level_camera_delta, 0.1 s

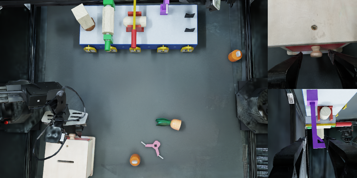R 113 667 355, -78 62 3, -4 -1 -100, 33. L -276 808 -101, -3 71 -70, -100 1 5, 49. Camera 868, -6 99 8, 100 6 0

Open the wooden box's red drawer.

R500500500500500500501 L497504497500499502499
